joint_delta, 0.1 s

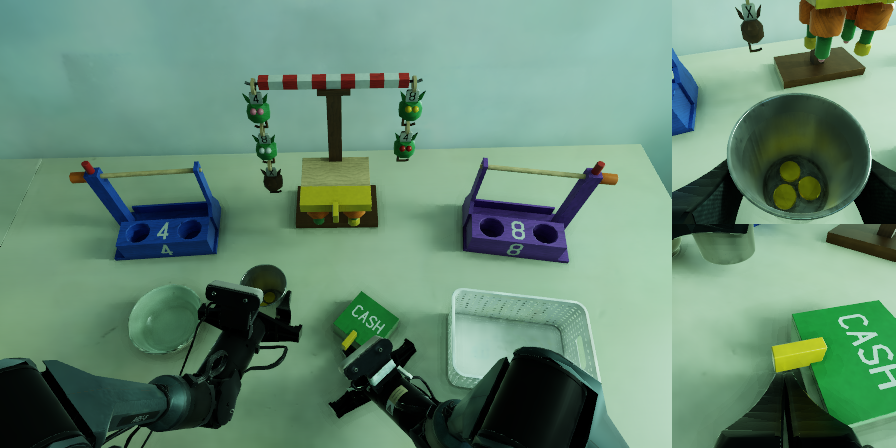R joints 57 118 -25 18 -54 -1, 255 -25 13, 66 52 -54, 62 -78 1, 0. L joints -43 104 -25 -36 -49 11, 335 118 87, 87 -21 -45, -24 -97 -1, 71. Camera 16 -12 766, 56 1 -83, 0 -100 -2

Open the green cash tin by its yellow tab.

R493505489497499504500 L500500500500500500481
